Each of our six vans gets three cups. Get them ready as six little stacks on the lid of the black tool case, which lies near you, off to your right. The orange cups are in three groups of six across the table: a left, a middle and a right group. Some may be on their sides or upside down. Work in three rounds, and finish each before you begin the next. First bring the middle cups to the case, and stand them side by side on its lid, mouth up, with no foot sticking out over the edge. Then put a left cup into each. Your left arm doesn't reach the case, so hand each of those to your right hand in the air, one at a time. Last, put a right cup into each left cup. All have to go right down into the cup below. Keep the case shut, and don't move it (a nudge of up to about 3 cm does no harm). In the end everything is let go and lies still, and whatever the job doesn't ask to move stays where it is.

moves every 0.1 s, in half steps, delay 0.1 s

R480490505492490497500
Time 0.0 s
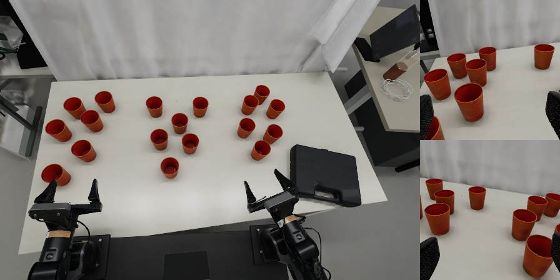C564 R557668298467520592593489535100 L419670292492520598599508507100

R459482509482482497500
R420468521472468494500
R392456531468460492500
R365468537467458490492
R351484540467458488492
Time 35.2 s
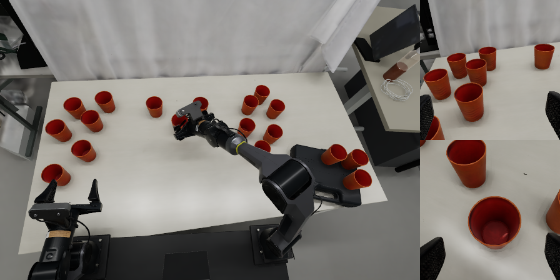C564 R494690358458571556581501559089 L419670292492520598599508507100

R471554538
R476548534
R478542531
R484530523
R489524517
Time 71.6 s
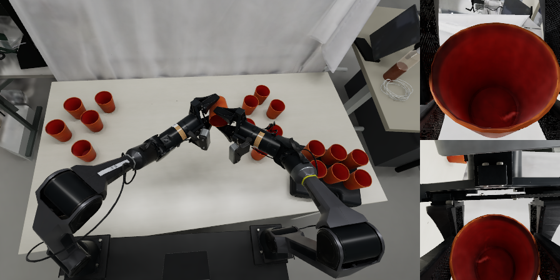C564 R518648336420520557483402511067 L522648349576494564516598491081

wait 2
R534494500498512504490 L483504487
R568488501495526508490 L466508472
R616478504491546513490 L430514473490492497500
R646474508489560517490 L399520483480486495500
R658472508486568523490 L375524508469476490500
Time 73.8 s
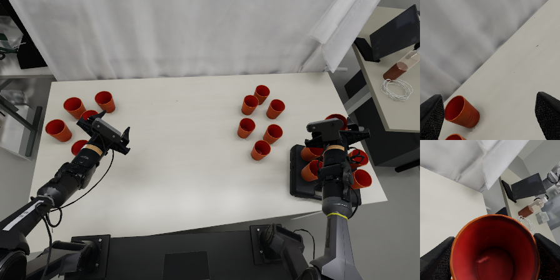C564 R616641334549533581574436482066 L436670340515537592583546468081

R623524482501556550490 L406574432470452466500
R621526482503554552490 L411574428470452466500
R619528482505552552490 L419576422472452466500
R617528482507550553490 L423578419474452464500
R618526480509550551490 L431580417476452464500
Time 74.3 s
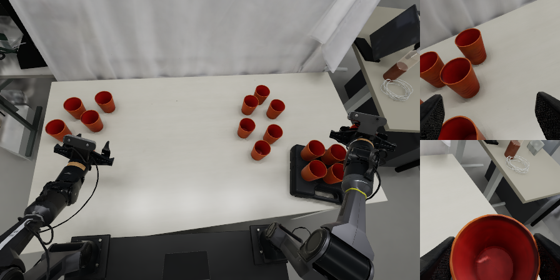C564 R641647331560554559579467448066 L418683327496551586598521493081

R616526480511550551490 L435582416476450464500
R609536481513546549490 L446586434480456469500
R605544483515546549490 L451590453482460471500
R573558487512532535490 L465576486487474481500
R545564493507518520490 L477558511495484490500
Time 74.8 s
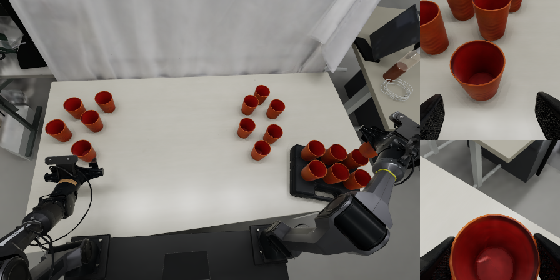C564 R663656327556571544563498423066 L407698316484563576598501520081

R522542497504508506490 L487534513498492496500
R514518501 L491516507
R510502501 L494506504
R510496501 L496506500
R510496501 L498506500
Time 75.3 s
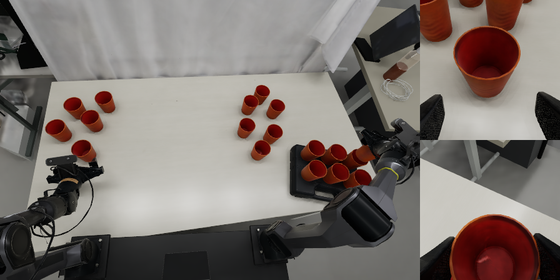C564 R665662327554573543561501421066 L406702317483564575597499523081

R510496501 L498506500
R508498501 L498504500
R506498498
R504500498
hold
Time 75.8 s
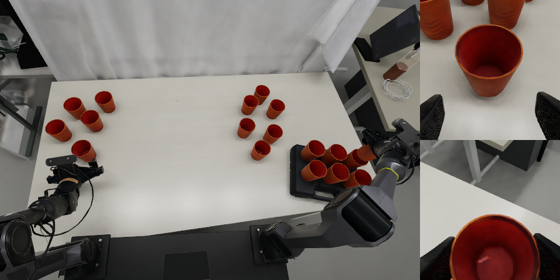C564 R666662327555571543561501421066 L405703317482564575597499524081

hold
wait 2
R502526502504498496490 L495514520
R504552502507498490490 L489528539
R504570502507500490490 L486534553
R502574502505500492490 L486536557
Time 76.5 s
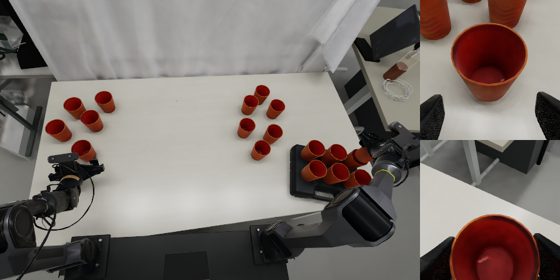C564 R666669327557569545561501421066 L404707322482565574597499524081

R502562502 L489532549
R500552502 L489530541
R500538502 L492522530
R500532502 L495518522
R500518502 L497510512
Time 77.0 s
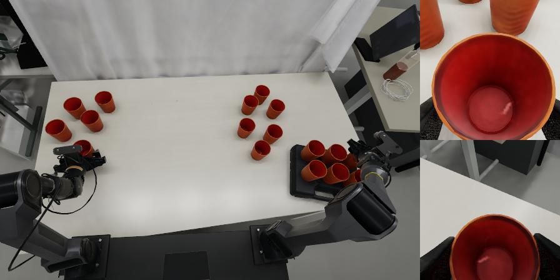C564 R666679327559567546561501421067 L402713330482565574597499524081

R498510502 L500504506
R498504500500500500514 L500500502500502500460
R496504500500500500510 L500500500500502500460
R496504500500498500507 L502500500500502500460
R496506500 L502500500500500500460
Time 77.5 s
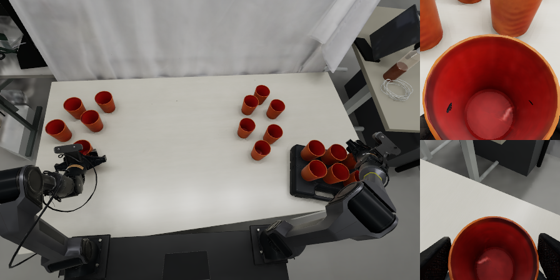C564 R667680327559566546561501420076 L402714331482564574597499524059

R496504500 L502500500500500500460
L502500498500500500460
R498468500 L506472494500504502490
R498436500498500498500 L511446489
R495404508493488478500 L542424509505522510490
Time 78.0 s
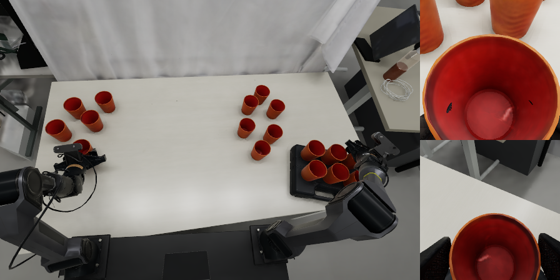C564 R666678327559567546561501421076 L401709332482563576597499524059

R493386518491474457500 L574420527507542516490
R480396531490462445500 L601428549510556525490
R471404538490456439500 L610432561514560529490
R457416543490452437500 L618438564518562531490
R447424547490452437500 L622440560520562531490
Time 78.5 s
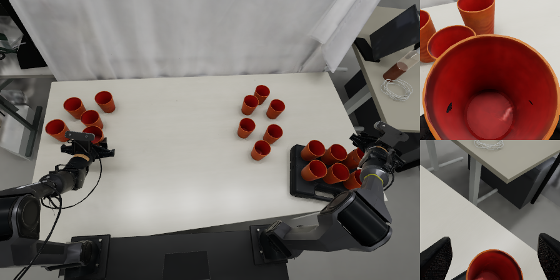C564 R662659332566548557573474437076 L420695342501554584599514490059

R431428550492452439500 L627442557522560530490
R421430549494450439500 L631446553524558530490
R409436548494448441505 L637450547524558530490
R399442545496444444505 L644448542528558530490
R385450542495442448506 L650448536530558530490
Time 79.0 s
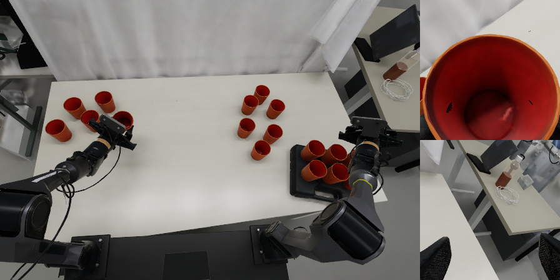C564 R646647341557527578573441467080 L447684353528543586581537455059

R375456538497440450500 L652450532532556528490
R364466529497438452506 L655452524534554526490
R358474523499438454500 L657454518536552524490
R351484512499438456500 L658456512537550522490
R345492504499436458500 L658458508537548522490
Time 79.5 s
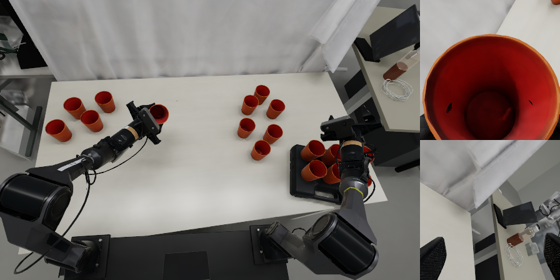C564 R619642347524514596557418498087 L479676359553532579550563441059

R342502492499436460500 L658462502537546520490
R341508481499434460500 L658464499537544518490
R340518467497434462500 L659466495537542516490
R341524455496432464500 L659466491537540514490
R344534441496432468500 L659468487535536512490
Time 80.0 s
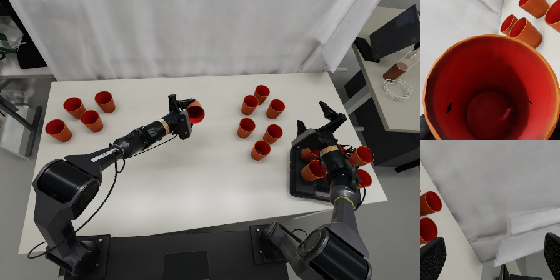C564 R587645342481516597529407521087 L511670360573522565522583448059

R346540432496432470500 L657470484533534512490
R352546436496436474500 L649474486531530512490
R359548445495440478500 L639480487529526512490
R393540481497460486500 L613484489521518509490
R423530511501478490500 L589488490516514507490
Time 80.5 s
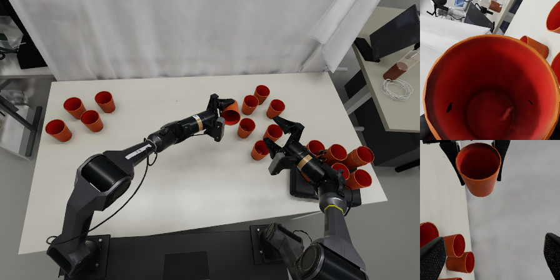C564 R557654330444525579501405530087 L542665358585514551505594466059

R464518522500494496500 L550492495508506505490
R493510520 L522494497
R505504512500506500500 L506496500
R505502510 L502494500
R505502508 L502494500
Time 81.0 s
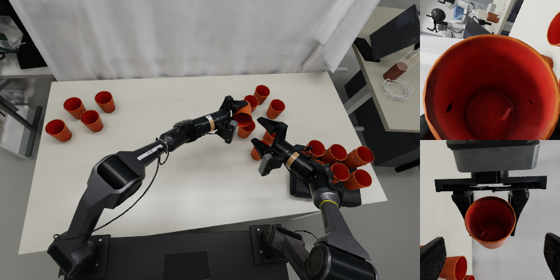C564 R551656331440525576497405530087 L549665358587513548502595470059

R505502508 L502494500
R506502506 L502494498
R504502504 L502494498
L502494498
L500492500
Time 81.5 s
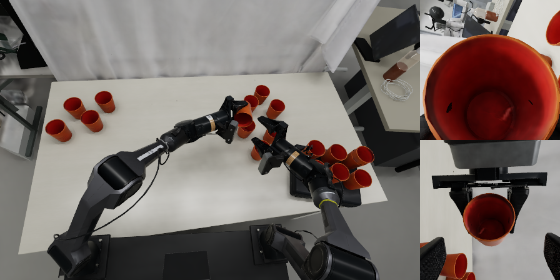C564 R552656333442526577498405530087 L549666357586514549501595469059

L500492500
L500494500
L500496500
R483510517 L500496500
R468518536498502500500 L500496500
R461522549
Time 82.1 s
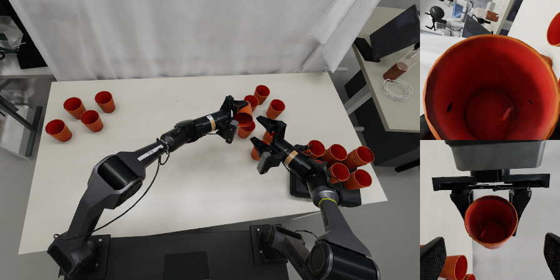C564 R549658334441526577498405531087 L549665358586514549502595469059

R462518556
R468508552
R473504546
R480500537
R484498531
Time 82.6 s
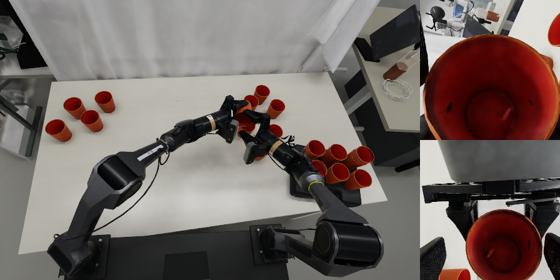C564 R542663344443528577498406533087 L549665358586514549502595469059

R491494519
R495490512
R498488506502500500460
R500490504502500500460
R500494502502500500460
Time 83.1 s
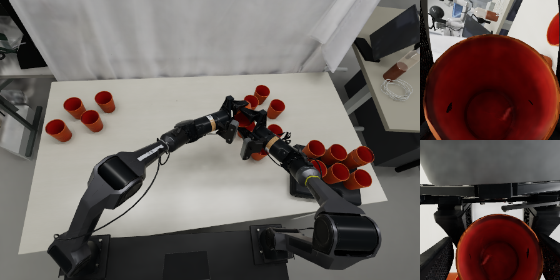C564 R541662346443527578498405532067 L549666358586515549501595469059

R498498500500498500460 L498496500
R498498500500498500460 L498496500
R500498500500500500460 L498496500
L498496500500502498524
L500496500500502498524
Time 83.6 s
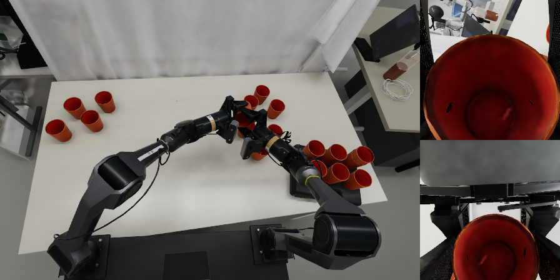C564 R541662346443527578498405532067 L549666358586515549502595469063

L500496498500502498519
L502504498
R498496500 L500510500
R498496500 L500510500
L500510500
R533492492500512502490 L473508486
R565488482498524506490 L446506474498498502500
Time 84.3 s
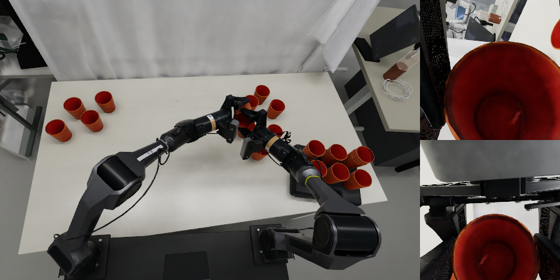C564 R541662346444528578498405532067 L549664356587513548503595469081

R612484471493546512490 L395512477490490499500
R643484463491560515490 L358512491482480493500
R653484462489568519490 L337518507477472488500
R649484460489570521490 L331526517473468486500
R641484461490572525490 L332530519469464482500
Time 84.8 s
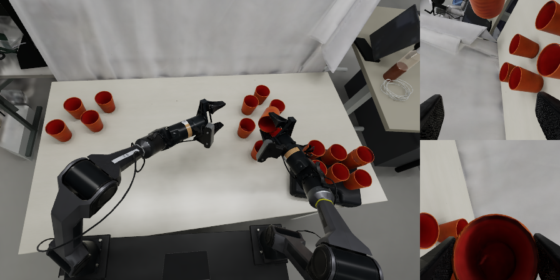C564 R568657340475527593522408532067 L522667353581517556511590458081

R637486461490572527490 L332534519467460480500
R631490459494574530490 L333534515466458476500
R629490458498576530490 L333536513466456474500
R625492458498574532490 L333538509466454472500
R623494456498572534490 L331540505466452472500
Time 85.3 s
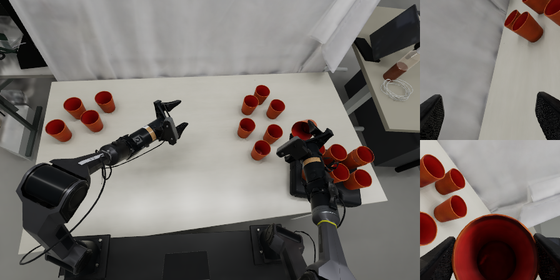C564 R594654334519530593552416517067 L487673357564521574538575446081

R619490456499570538490 L332540499468448470500
R615486456503568538490 L332540493468446468500
R611488455505566540490 L333542485470444466500
R609492455507566541490 L331544481472442464500
R607498455507564543490 L333544473474440464500
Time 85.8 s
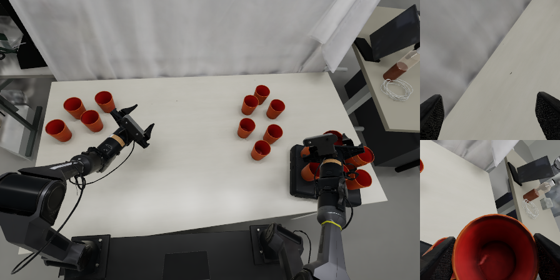C564 R618652325551539576573433485067 L452681355538528588572551453081

R605502455509562545490 L334544467476438462500
R603504455511560547490 L338544457480436463500
R599506454511556547490 L341546451482436463500
R595508454513554547490 L346546442484434465500
R593508456515554547490 L348546436484434465500
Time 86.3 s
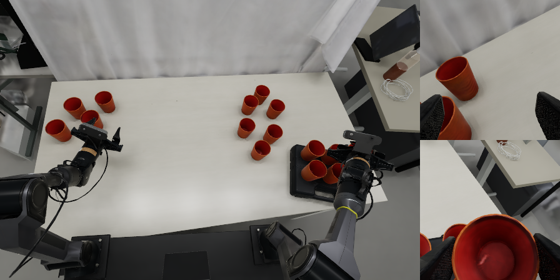C564 R639652316565554554576461448067 L419690348504535593596525486081

R591506456519554547490 L352546428488432465500
R589506456521554545490 L357546422490432465500
R583514457523552544490 L364552433492434469500
R579524461525550544490 L367560445492438471500
R554544474518536531490 L401558481493458480500
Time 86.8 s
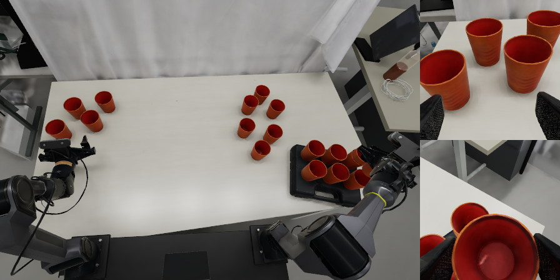C564 R658654308563568538558492419067 L389699335470544585595503531081

R531560484511522519490 L431550515497476488500
R514544493505510508490 L464530522498490496500
R510524497 L483518511
R508506497 L494510500
R506500498 L496510498
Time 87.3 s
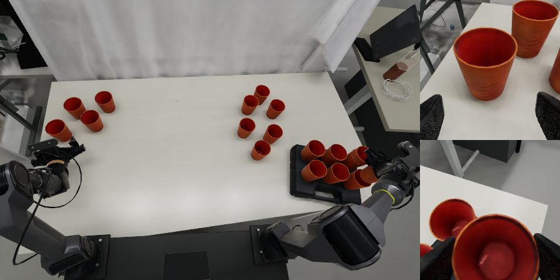C564 R662661306559572535550501413067 L381704337465546581591499541081

R506502496 L496508498
R506502496 L496508498
R504502498 L496506498
hold
hold
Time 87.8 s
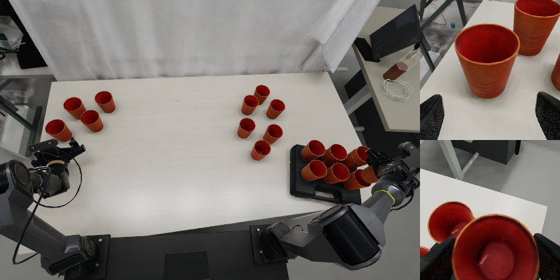C564 R662661306560572535549501413067 L381706337464547580591499541081

hold
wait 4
R500526500502500502490 L491508521
R500550500 L479516543
R502568500502500504490 L474524554
R502570500 L474530554
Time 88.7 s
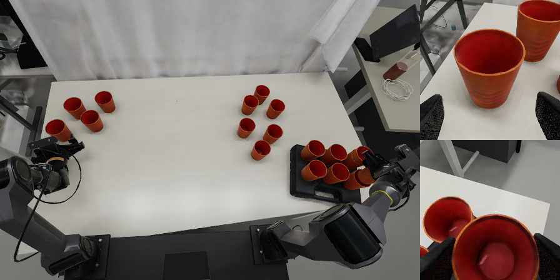C564 R662670305559573535549503413067 L377707344463545581591499542081

R502560502 L479534545
R502550502 L483534539
R504536502 L488528527
R502526502 L491522519
R502514500 L497516510
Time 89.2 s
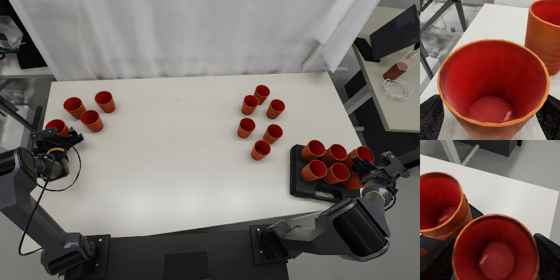C564 R662679306559573536549503413067 L373712351463545581591499542081

R502506500 L500512502
R500506500500500502514 L502510498496500498460
R498506498500500502510 L502508496496500498460
R498506498500500502507 L502508498496500498460
L502508498496500498460
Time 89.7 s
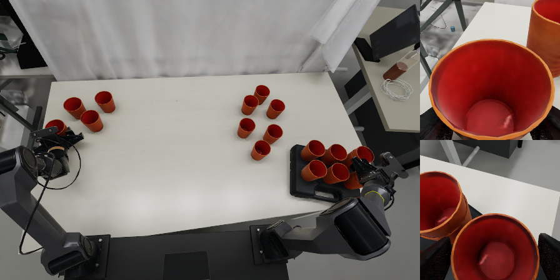C564 R663680306559572536549503413076 L373712352463546581591499542060

L502506498496500498460
L504506496498500500460
R500466500498498498500 L511476485
R500432502498498496500 L518444473498502500490
R503400514492486475500 L554406472502516506490
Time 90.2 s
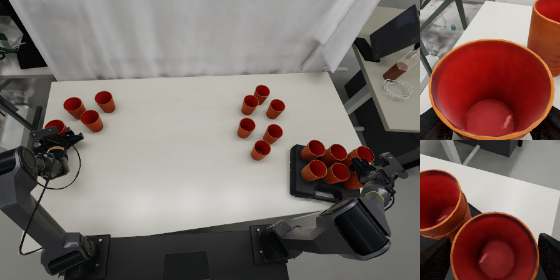C564 R663677306559573536550503413076 L374710350463548580591499542060

R506384526487476453500 L586380480507530513490
R499390544486464439500 L624382498513546519490
R492396556488456435500 L652394510514560525490
R476404567490452435500 L665408517516568529490
R463410572490448437500 L669416519518570531490
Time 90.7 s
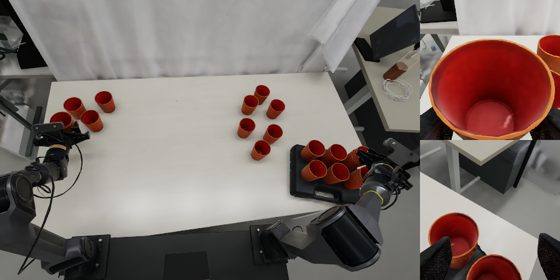C564 R662658313572552546564476427076 L395688349483538591599508515060

R445416575492448437500 L671420519522572534490
R433416578492448437500 L671420517524572534490
R415422577494446437505 L671418515528572534490
R403426576496444440505 L671416515532572534490
R387434571500440446506 L673416516536572532490
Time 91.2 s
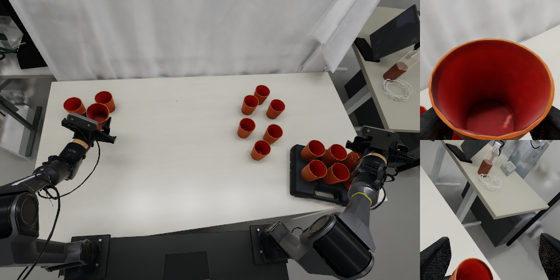C564 R649644329566526571570444455080 L429675353522529593590530469060

R375442570499436448500 L678418512538572533490
R360452561499432452506 L682426506540572533490
R348462554499432454500 L684438504538570533490
R339474539499432458500 L686450500538568531490
R334482531499430460500 L687456496538564529490
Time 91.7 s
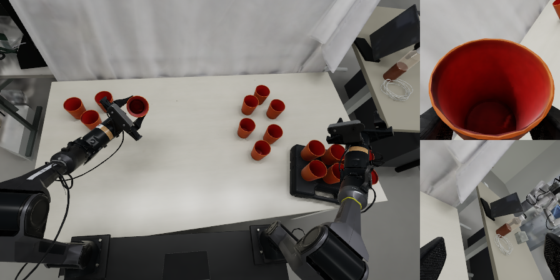C564 R622636340533509594560421487087 L464663357559518579557559443060

R329494515499430462500 L687462494540562527490
R325502502496428464500 L685466492540558527490
R325514484496428466500 L685470490538554525490
R323522472496428468500 L683474490537550522490
R327532454494428470500 L679482490537546520490
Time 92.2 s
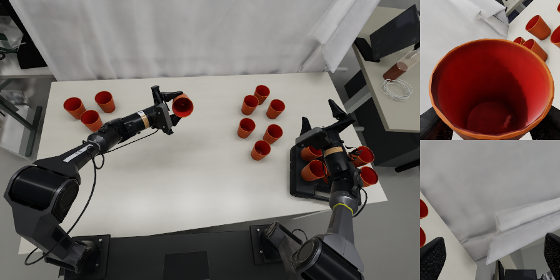C564 R587637340485509599537408514087 L503657358583514554521581446060

R331538443492426471500 L677488492535542520490
R340546441492430473500 L671490491533538518490
R345552446491434477500 L667490491531534516490
R379542478493456484500 L637490491523526512490
R413530510497474490500 L609492491517520509490
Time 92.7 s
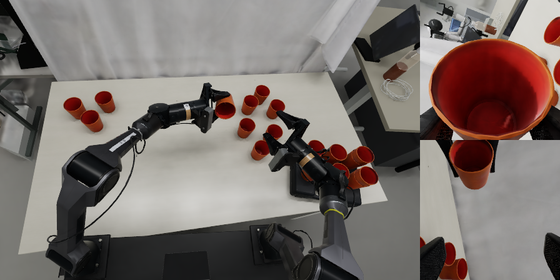C564 R554646330443519580510405530087 L538657358593515534498594465060

R457518521498492494500 L563494492510512505490
R489508519 L528494494504506502490
R501498512 L510494495
R503498508 L506492494
R503498508 L504490496
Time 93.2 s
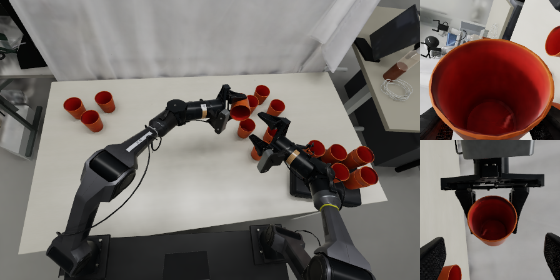C564 R549649331440521577506405531087 L545657357594516530493595469060

R503498508 L504490496
R504498506 L502492496
R502496504 L502496496
L502496496
L502498496
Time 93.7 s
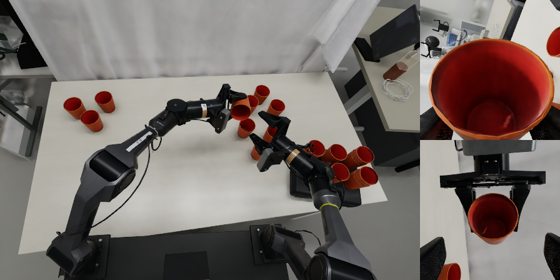C564 R549648332441521578506405531087 L545657357594516530494595469060

L502496496
L502496496
hold
hold
hold
